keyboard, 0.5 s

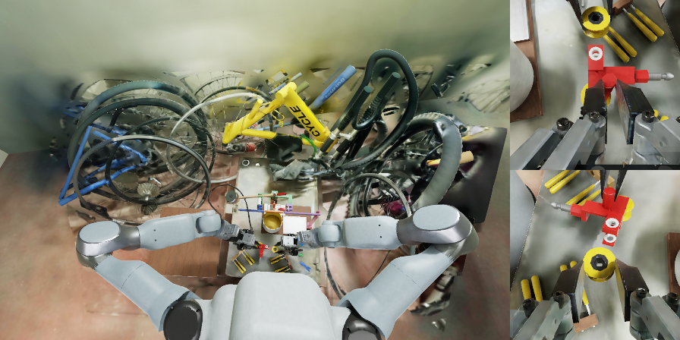R 82 1110 167, -64 76 -6, -7 2 100, 27. L 6 1106 176, 66 72 -19, -27 0 -96, 11. Camera 1187, -1 89 46, 100 1 0

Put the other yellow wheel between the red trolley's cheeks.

R> a6 f1 w1 x27 L> x11
